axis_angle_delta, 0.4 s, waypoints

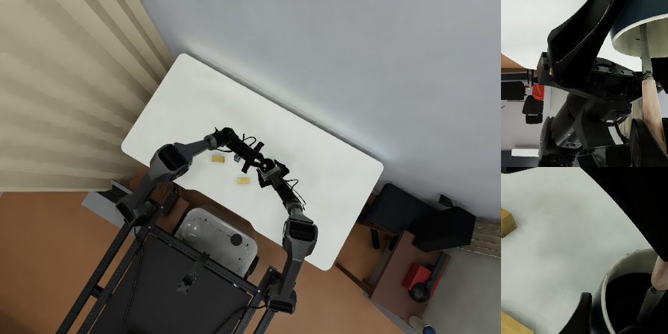R 412 -40 67, 43 73 -52, 86 -51 -1, 86. L 399 -29 153, -4 -87 -50, 100 -3 -2, 11. Camera 277 -26 1189, 8 5 -100, 50 -87 0

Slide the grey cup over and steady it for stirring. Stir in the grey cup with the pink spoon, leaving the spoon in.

right rotation: -0.82 0.45 -0.34 0.1; gripper: 7.2
left position: 1.6 1.4 -0.6; rotation: 0.69 -0.72 0.04 5.8; gripper: 0.0
